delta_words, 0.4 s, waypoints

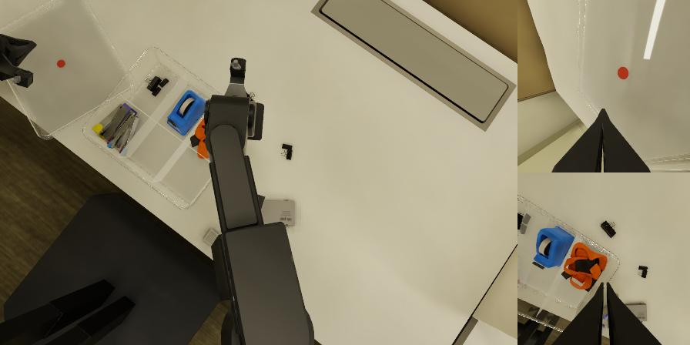R -42 713 185, 1 99 17, 100 0 -8, 4. L -515 779 386, 42 71 56, -43 70 -57, 0. Camera 832, 0 99 12, 100 0 0

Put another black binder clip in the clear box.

R right 67 down 16 near 20 tipaway 1 cw 2 tipright 1 open 31 L right 1 tipaway 0
